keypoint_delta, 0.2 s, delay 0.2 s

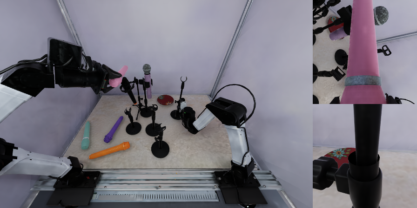R 175 569 632, -15 13 98, 99 -1 15, 14. L -171 219 419, 54 42 73, 53 -84 9, 44. Camera 662, 0 65 76, 100 0 0

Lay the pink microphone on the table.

R517503502513496503484496499 L463516522465545502507467513
